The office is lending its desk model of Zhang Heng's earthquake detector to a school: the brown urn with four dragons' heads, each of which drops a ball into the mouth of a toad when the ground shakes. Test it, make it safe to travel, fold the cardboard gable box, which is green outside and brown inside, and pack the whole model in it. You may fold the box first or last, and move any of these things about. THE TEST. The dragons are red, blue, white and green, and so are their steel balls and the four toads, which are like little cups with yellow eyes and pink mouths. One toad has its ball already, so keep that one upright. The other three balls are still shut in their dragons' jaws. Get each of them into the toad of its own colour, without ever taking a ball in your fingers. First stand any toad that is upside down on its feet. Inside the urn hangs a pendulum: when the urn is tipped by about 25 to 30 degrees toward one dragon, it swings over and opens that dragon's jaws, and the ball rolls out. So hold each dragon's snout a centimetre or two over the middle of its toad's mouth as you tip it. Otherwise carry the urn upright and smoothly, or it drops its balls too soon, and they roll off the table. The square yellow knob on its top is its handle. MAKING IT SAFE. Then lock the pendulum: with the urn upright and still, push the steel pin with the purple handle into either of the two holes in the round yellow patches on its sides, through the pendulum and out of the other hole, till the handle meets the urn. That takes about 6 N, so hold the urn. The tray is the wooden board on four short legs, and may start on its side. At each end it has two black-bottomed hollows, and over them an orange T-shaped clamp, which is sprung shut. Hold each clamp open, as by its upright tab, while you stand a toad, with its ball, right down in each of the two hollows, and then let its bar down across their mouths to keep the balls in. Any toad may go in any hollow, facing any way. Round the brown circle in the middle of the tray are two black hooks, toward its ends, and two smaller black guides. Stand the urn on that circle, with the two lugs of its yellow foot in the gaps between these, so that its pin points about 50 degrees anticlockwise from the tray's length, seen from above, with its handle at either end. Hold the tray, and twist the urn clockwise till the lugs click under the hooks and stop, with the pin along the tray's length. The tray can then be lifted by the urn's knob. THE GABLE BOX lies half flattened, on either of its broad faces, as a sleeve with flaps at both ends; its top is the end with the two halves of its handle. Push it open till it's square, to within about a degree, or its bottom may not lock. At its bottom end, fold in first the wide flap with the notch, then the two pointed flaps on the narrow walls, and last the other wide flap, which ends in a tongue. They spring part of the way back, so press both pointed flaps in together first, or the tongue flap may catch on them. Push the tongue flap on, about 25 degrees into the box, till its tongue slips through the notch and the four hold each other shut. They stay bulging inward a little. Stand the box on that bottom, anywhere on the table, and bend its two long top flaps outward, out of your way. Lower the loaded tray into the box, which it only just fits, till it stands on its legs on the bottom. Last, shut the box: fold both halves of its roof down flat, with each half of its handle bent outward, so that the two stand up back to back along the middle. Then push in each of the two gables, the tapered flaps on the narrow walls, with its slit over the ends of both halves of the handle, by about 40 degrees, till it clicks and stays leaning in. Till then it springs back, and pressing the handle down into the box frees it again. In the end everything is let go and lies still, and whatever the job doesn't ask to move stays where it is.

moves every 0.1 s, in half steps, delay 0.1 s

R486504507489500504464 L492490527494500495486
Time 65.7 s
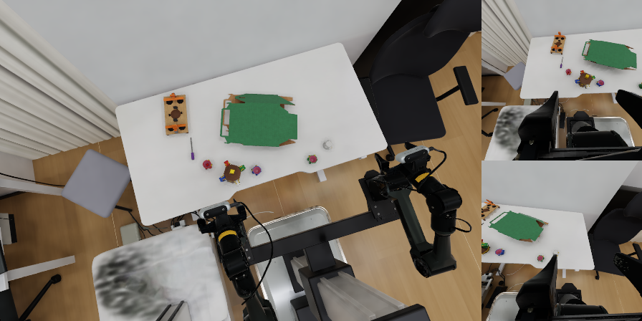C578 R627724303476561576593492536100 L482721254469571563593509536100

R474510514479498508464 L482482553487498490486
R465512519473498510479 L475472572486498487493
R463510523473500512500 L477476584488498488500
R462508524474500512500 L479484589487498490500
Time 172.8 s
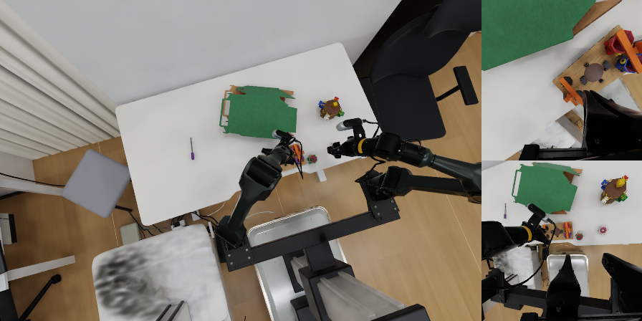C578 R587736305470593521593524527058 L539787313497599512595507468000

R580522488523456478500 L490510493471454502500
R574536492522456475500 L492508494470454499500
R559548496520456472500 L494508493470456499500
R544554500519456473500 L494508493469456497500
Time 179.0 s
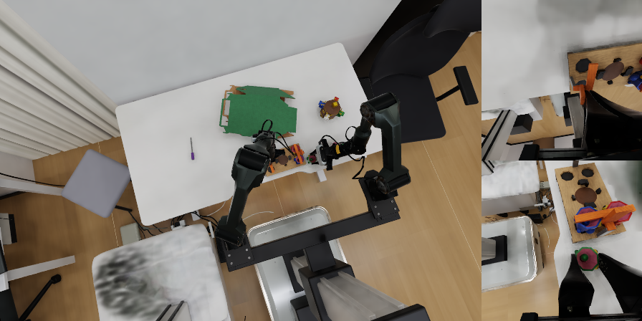C578 R587810313443581489486504599040 L530792308512597478597493522000

R502454496 L493490501514502469500
R506472492 L492490503517502468500
R509488491 L488492501519504465500
R510496493 L487492499519504458500
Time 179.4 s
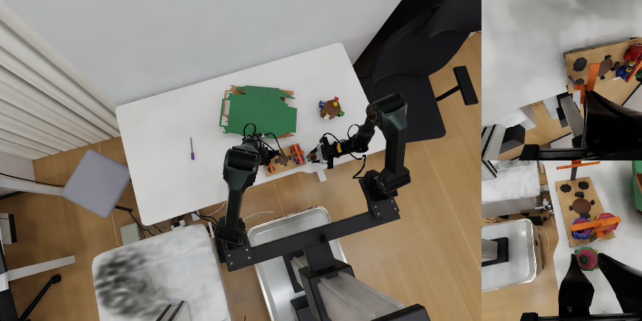C578 R586804313442580489486503599040 L529791308532593484593472521000

R510496493 L487494499520502456500
R507498494 L488494497520504456500
R509498495 L488498492519504454500
R506498496 L490502489516504455500
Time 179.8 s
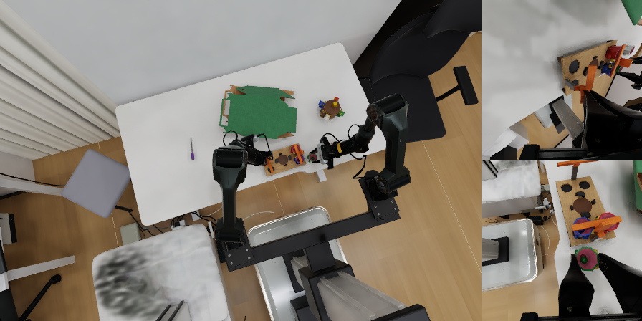C578 R586804313442581489485504599040 L526791308554584494583448518000

R505498498 L491502487516504455500
L491502485516504455500
L492502483516504455500
L494504484516504457500
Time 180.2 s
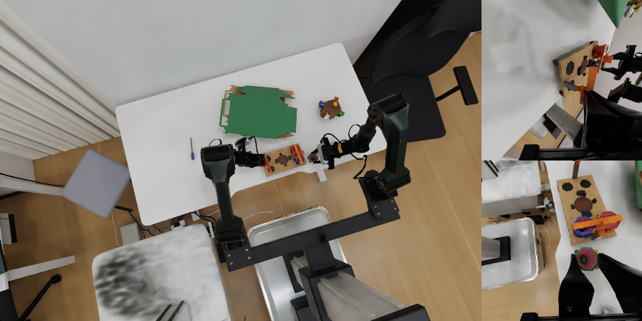C578 R587803312443581488486504599040 L523792307574567500567427512000

L493504486514504460500
L496504489513504466500
L498502490509504480500
L500500491506504492500
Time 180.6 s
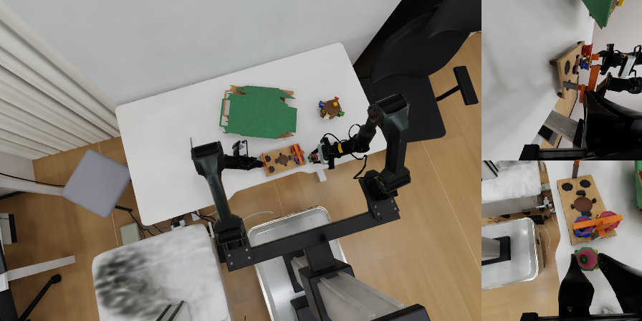C578 R587803313443581488486504599040 L522794306586550505550414507000

L502502492
L502502492
L502502492
L502502492
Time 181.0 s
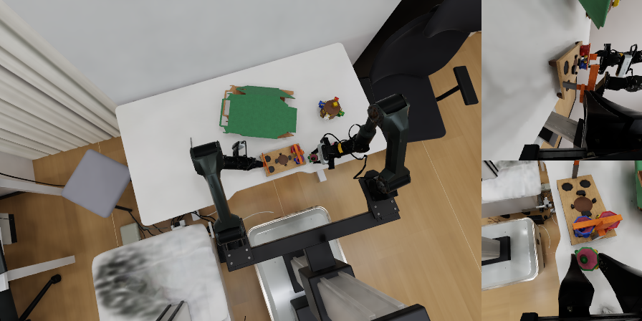C578 R587803313443581488486504599040 L521794306587548505548413506000

L502502492
L501502494
L501502494
L500502496
